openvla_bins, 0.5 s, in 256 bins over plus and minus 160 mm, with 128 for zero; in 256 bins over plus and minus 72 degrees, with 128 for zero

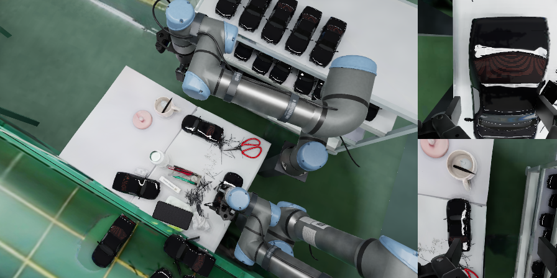R -74 -265 923, 0 19 98, 39 -90 17, 87. L 101 261 1125, 0 19 98, -90 -42 8, 87. Camera 1212, 0 -19 -98

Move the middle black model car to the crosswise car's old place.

128 128 128 128 128 128 254 89 104 83 128 128 128 80
